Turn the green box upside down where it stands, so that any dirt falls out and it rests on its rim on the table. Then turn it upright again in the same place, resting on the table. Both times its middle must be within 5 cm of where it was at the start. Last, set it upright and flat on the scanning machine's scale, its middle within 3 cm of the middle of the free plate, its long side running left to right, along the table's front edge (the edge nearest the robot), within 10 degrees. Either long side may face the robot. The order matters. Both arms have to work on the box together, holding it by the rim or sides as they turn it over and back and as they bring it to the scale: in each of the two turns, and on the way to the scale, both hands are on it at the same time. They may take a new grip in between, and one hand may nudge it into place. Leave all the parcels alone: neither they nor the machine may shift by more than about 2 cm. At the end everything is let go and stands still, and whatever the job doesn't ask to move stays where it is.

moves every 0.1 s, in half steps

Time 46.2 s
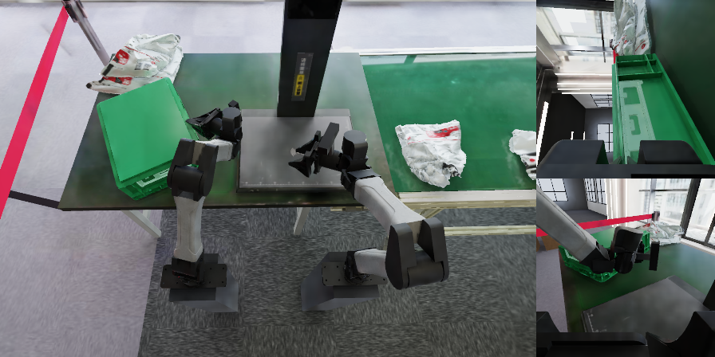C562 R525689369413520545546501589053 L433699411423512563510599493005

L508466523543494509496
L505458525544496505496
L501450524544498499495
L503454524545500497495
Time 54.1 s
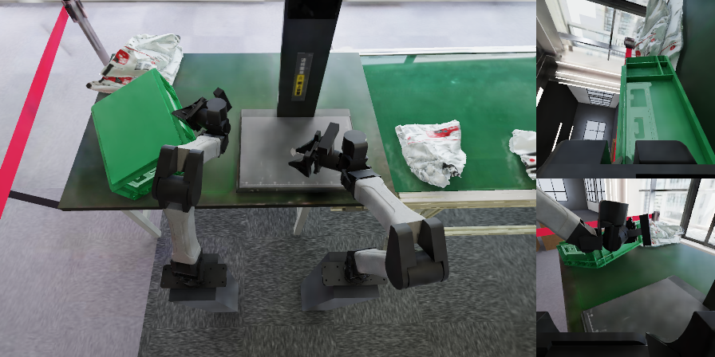C562 R525689369413520545546501589053 L424684408424509564521597511002

L448392474522504460498
L431392465525506452498
L405378452532504449498
L403398451529504451498
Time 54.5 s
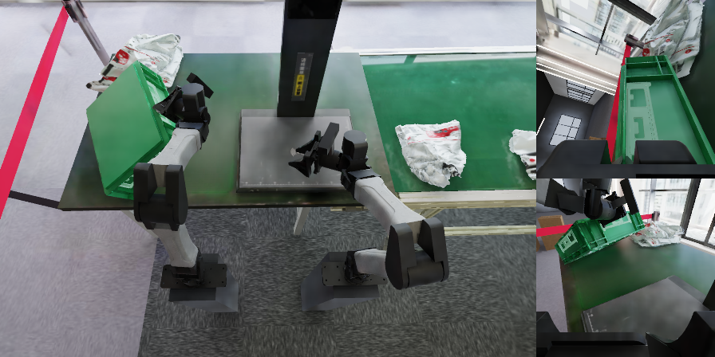C562 R525689369413520545546501589053 L412671402427518566541589521002

L416428457525504454498
L435454467518508460498
L441472470516508461498
L437478467516508460498
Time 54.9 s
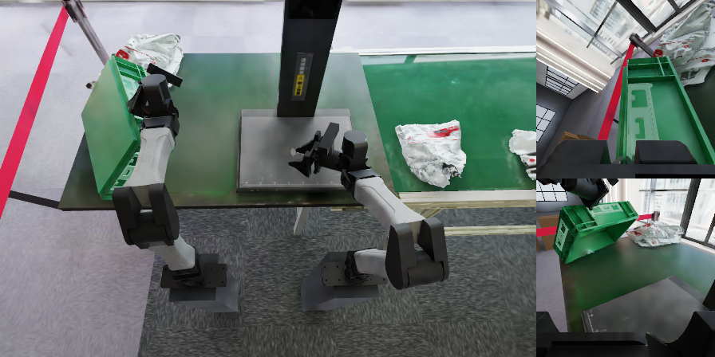C562 R525689369413520545546501589053 L398662396432524569557576530002

L437484467514506461498
L435496467514506459498
L437510467513508457498
L445520472510510459497
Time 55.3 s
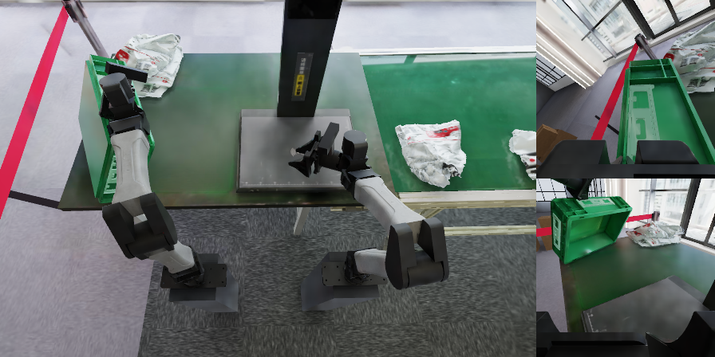C562 R525689369413520545546501589053 L386657391435526571567564537003

L447528472509512455497
L452534475509514453497
L466538480505514454496
L466542482505514450497
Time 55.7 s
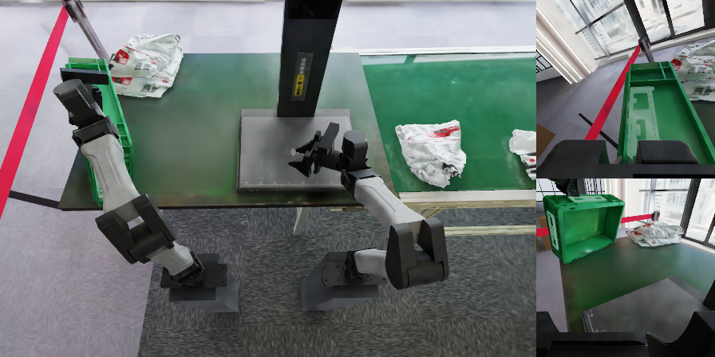C562 R525689369413520545546501589053 L372655384441528576578547542004

L462544480505514448497
L466544482505512452497
L464546480507512450497
L468548482507514449497
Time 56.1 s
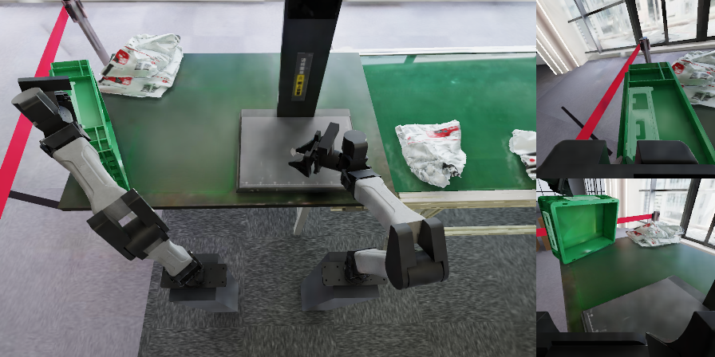C562 R525689369413520545546501589053 L360656378447531579584530544003

L483546490505514452497
L483540490505512454497
L491534493504512458497
L500528496504512462497
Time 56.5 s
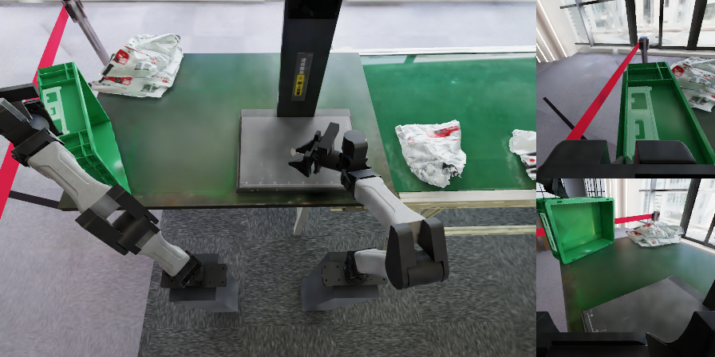C562 R525689369413520545546501589053 L351658374453534582588515544002

L504526500503510468498
L506522501501508472498
L508520501501506474498
L508518501499504476498
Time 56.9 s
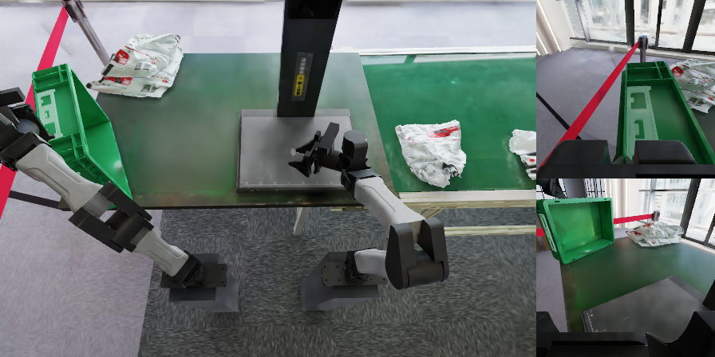C562 R525689369413520545546501589053 L348659372456535583589509544002

L508516501498504478498
L512514503498504480498
L508516501500502482498
L502516498500500482498
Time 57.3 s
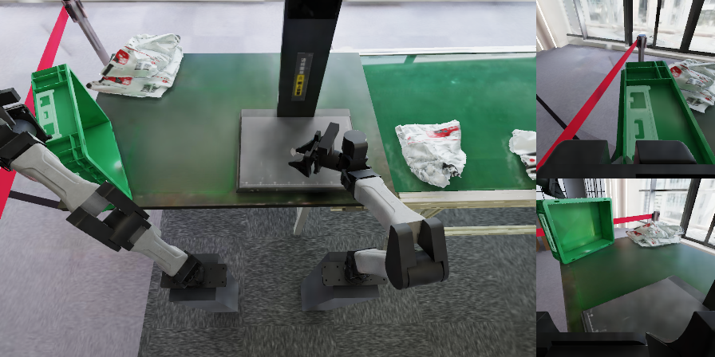C562 R525689369413520545546501589053 L347659372458536583590506543002

L498518496500500482498
L498518496500500482498
L502518496500500484498
L506518499498500486498
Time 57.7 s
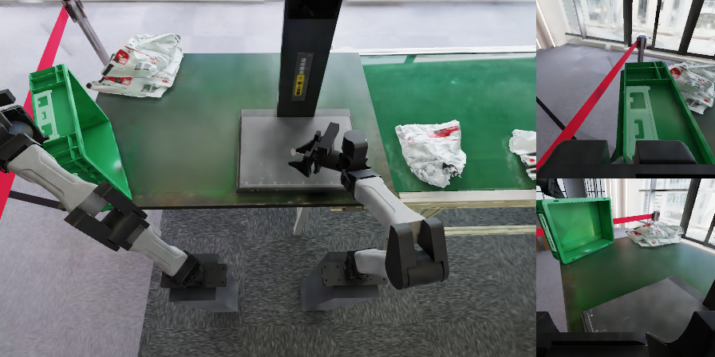C562 R525689369413520545546501589053 L346659371459536584590503543002

L508518501498500486498
L508518501498500486498
L508518501498500486498
L508518499497500488498
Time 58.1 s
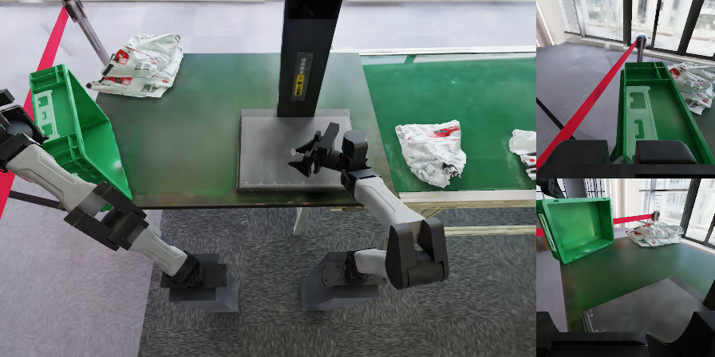C562 R525689369413520545546501589053 L346659371460536584590502543002

L506518499497500490498
L506518499497500492498
L504516498497500494498
L504516498496500496498
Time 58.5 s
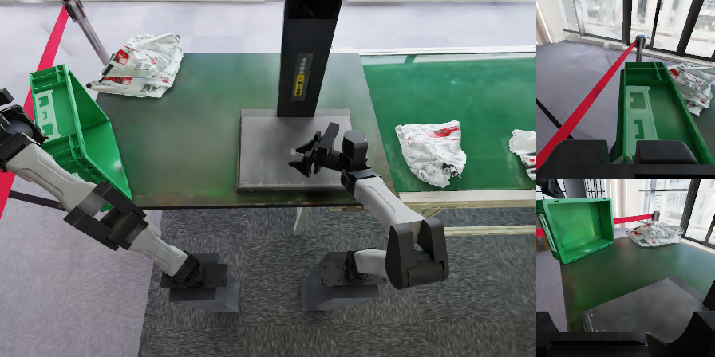C562 R525689369413520545546501589053 L346659371460537584590499543003

L504516498494500495498
L504516498496500496498
L502516498496500496498
L502516498
L502516498
L502514498
L502514498
L502514498
L502514498
L502514498
L500506500498500498498
L500496502502500500498
L498488504504500502498
L495478506506500505498
L495478506506500505514
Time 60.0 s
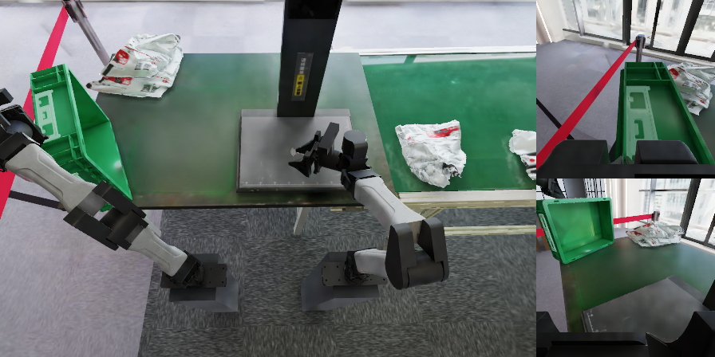C562 R525689369413520545546501589053 L346659371460537584590499543003

L496478504506500505514
L495478506506500505513
L497476510505502507500
L497476510505502509500
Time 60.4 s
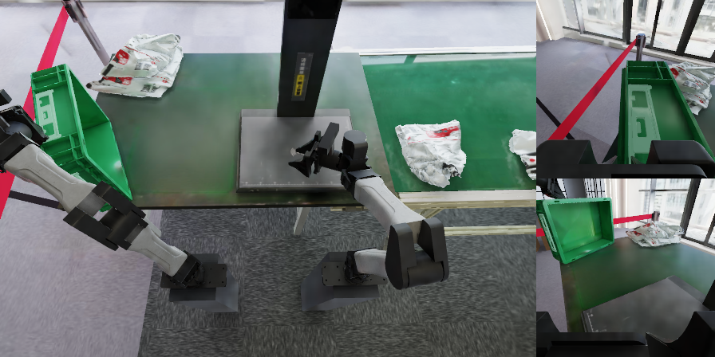C562 R525689369413520545546501589053 L346660371461538584590498543016

L495476510505502509500
L495476510505502509500
L495476508505500509500
L495454506510500515500
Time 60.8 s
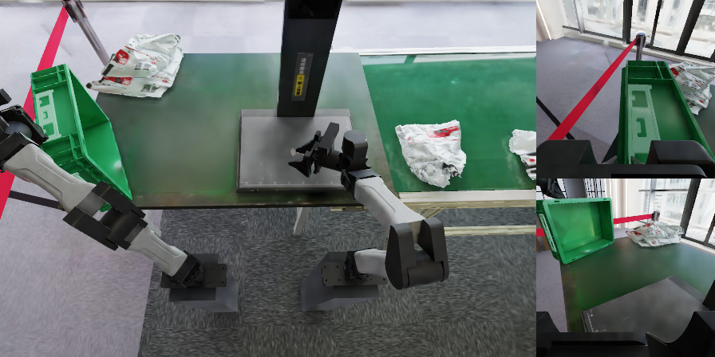C562 R525689369413520545546501589053 L346660371461538584590497543016

L496432504514500522500
L500388500522500537500
L506342499529500549500
L504344498529500547500
L506352497527500545500
L514326499528498555500
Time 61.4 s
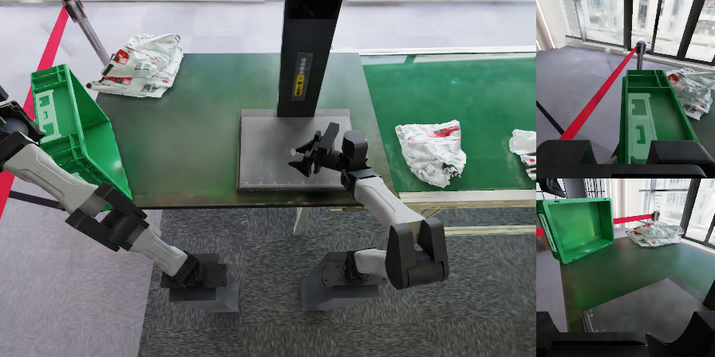C562 R525689369413520545546501589053 L346655371459533585590501543016

L514340501525498551500
L514350501525498549500
L522320504526498559500
L518328504524498557500
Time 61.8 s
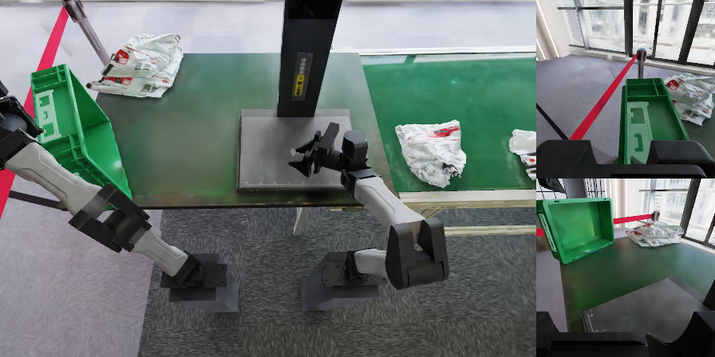C562 R525689369413520545546501589053 L347650372457529585590506544016

L518338500525498553500
L515350496523498547500
L519352514514492554500
L526350537505488565500
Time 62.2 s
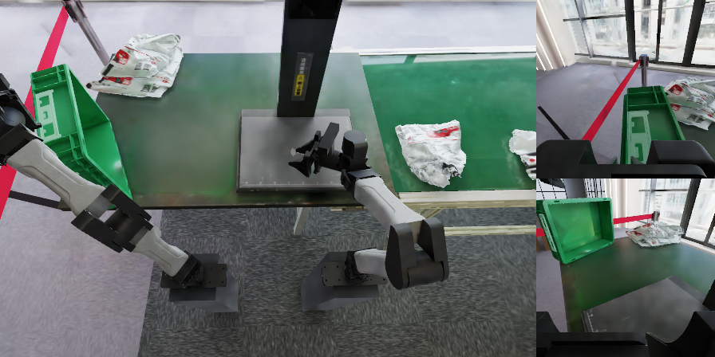C562 R525689369413520545546501589053 L347644374453525585588514545016

L527356533508490561500
L526384537500488558500
L513412530490480555500
L513418534486476559500
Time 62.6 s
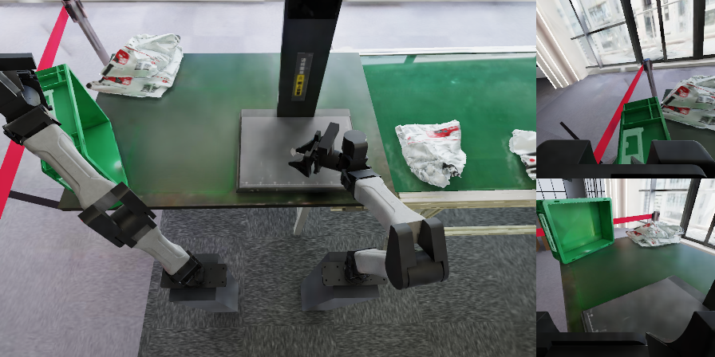C562 R525689369413520545546501589053 L353637383448521583583534544016

L519428544482478560500
L524446541478478556500
L517456532474476556500
L516454524476474556500
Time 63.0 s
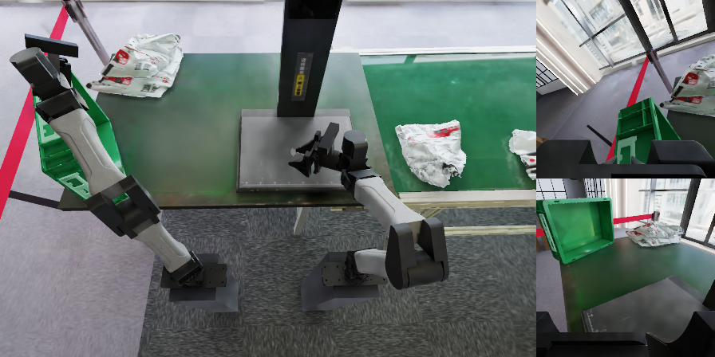C562 R525689369413520545546501589053 L358638392441523578574555539016

L522448520476476556500
L528444519478476556512
L530446519480478556512
L532452518482478556514
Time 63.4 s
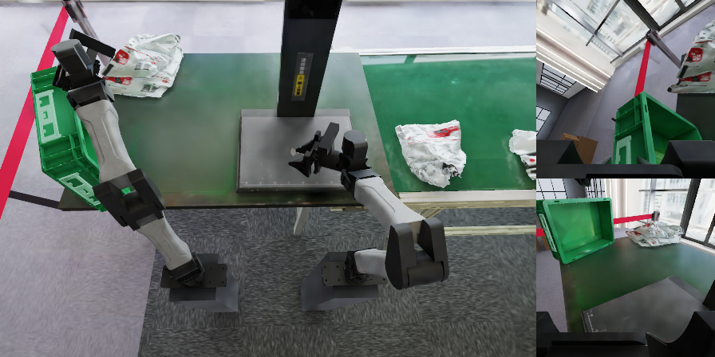C562 R525689369413520545546501589053 L366641399432526568556578526031

L535458516484480557505
L537468514484480555513
L539472512484480553508
L540478506486480553515
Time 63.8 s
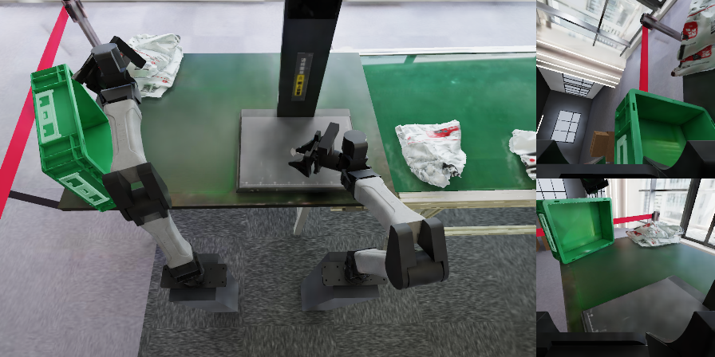C562 R525689369413520545546501589053 L374647403424524560537592510046

L540484498488480553508
L534496485491480551518
L525496474497482548511
L515480469506484541507
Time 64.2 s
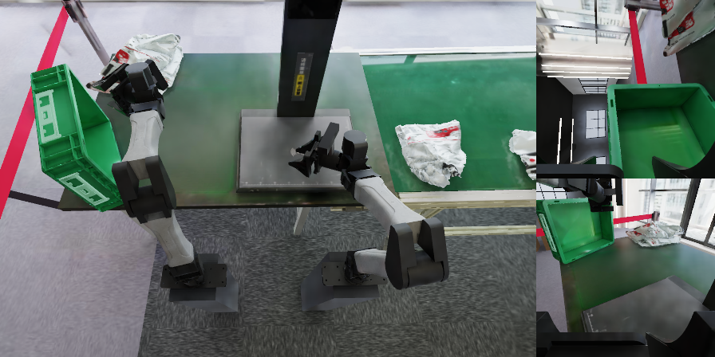C562 R525689369413520545546501589053 L380659403418521554521598492068

L502460464517486534500
L494442465525490529500
L491438467529492525500
L491438467528494521500
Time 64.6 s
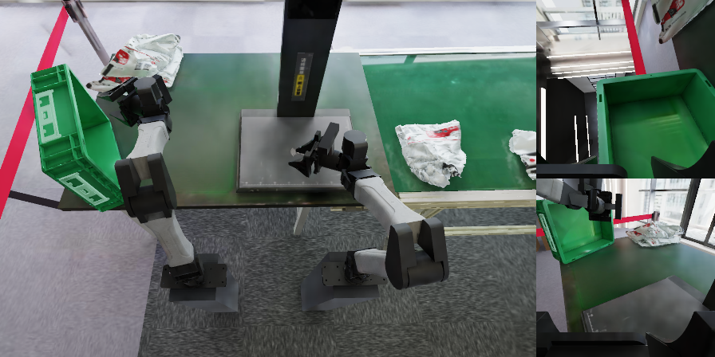C562 R525689369413520545546501589053 L380666400415517550511598484065

L493432467530494519500
L493428469530496517500
L493424471531496515500
L489420469533496514500
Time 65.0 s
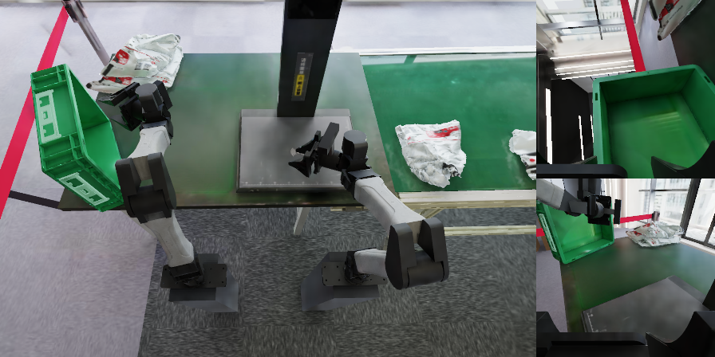C562 R525689369413520545546501589053 L379669399414515549507598483065

L487418468533496514500
L485420468533496512500
L487418470531498511500
L493414475533500512500
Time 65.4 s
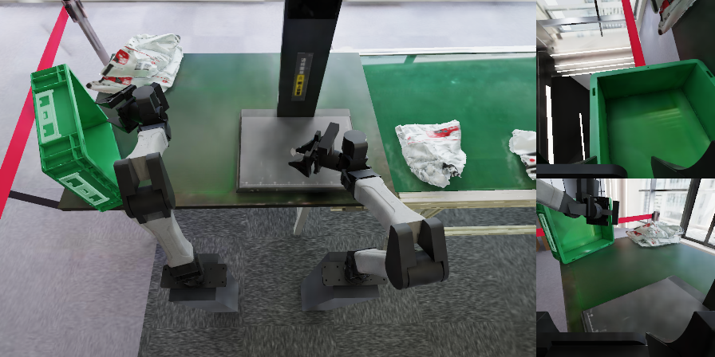C562 R525689369413520545546501589053 L377670397413514548507598483065

L498414478533500512500
L502412480533500512500
L502410482533500512500
L504410482531502511500
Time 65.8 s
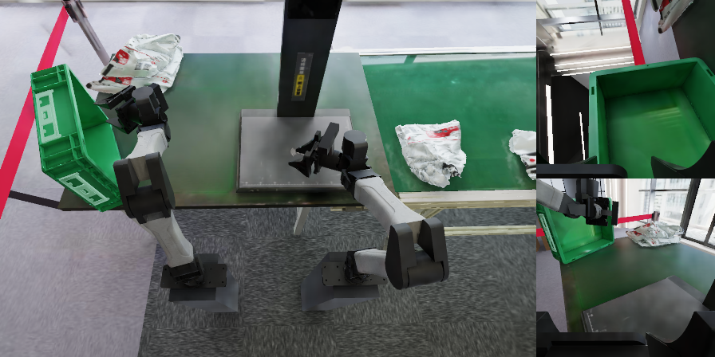C562 R525689369413520545546501589053 L376670396413514547507598483065

L504412482531502511500
L502416482531502511500
L501430488527500509500
L501454494521500506500
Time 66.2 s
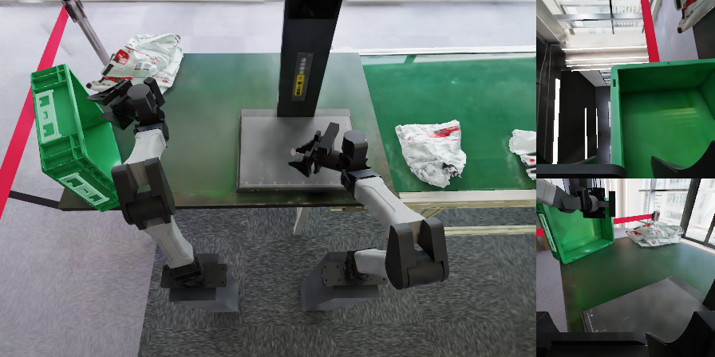C562 R525689369413520545546501589053 L376660394413506548503600493065

L500480502512500503500
L500496504
hold
L500504504
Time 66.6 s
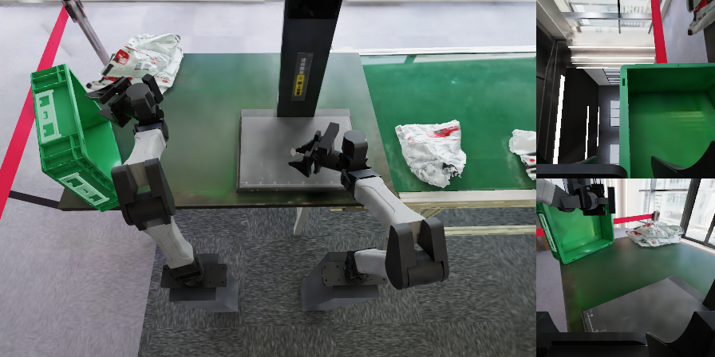C562 R525689369413520545546501589053 L376658394412503548501600497065

L500506504
L500506504
L500506504
L500506504
L500506504
L500506504
L500506502
L488502497500502500500
L477500491
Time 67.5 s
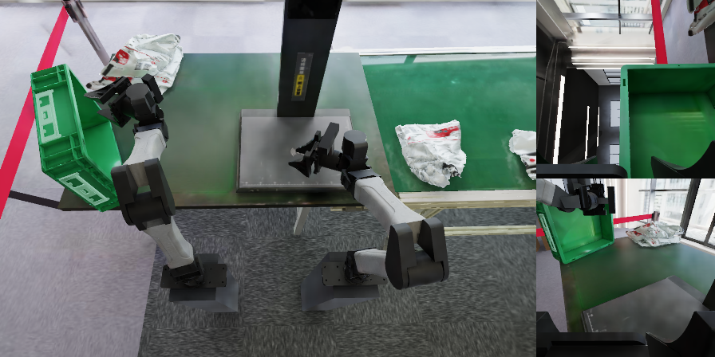C562 R525689369413520545546501589053 L376658394413503549501600497065

L450498483502502498500
L430496478504500498500
L420496479
L419496485
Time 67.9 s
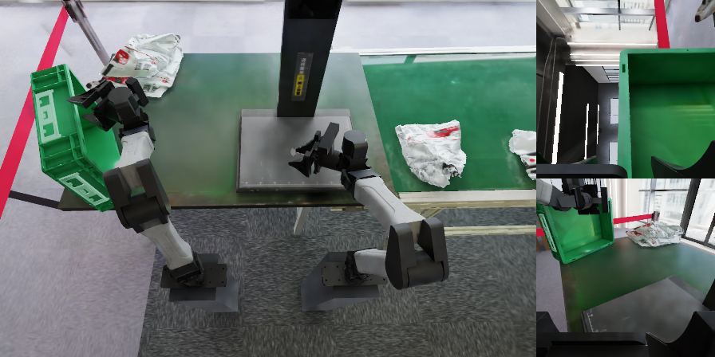C562 R525689369413520545546501589053 L364658389412503547502600498065

L434496497504506498500
L447498506502508498500
L463506512500508498500
L470508515500506498500
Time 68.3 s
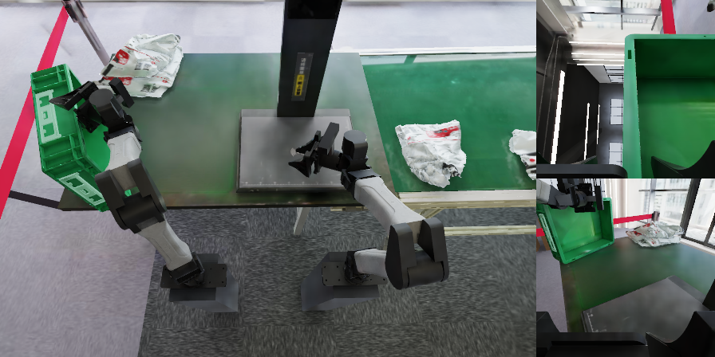C562 R525689369413520545546501589053 L356657387412501547501600499065

L475510511
L477508510
L485506506500502498472
L489506507500502498472
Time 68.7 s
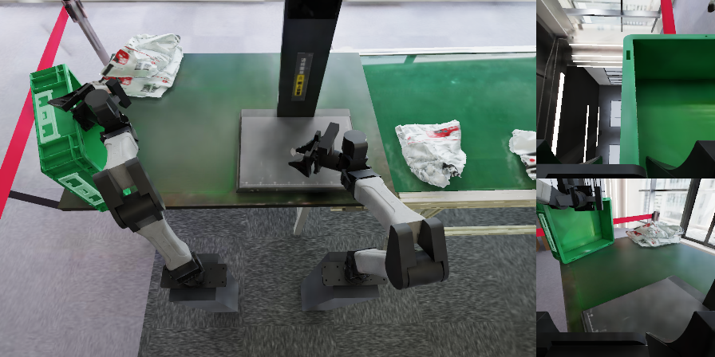C562 R525689369413520545546501589053 L353657388413501549501600499042

L491508505500502498485
L491508505500500496506
L492506503
L492506503
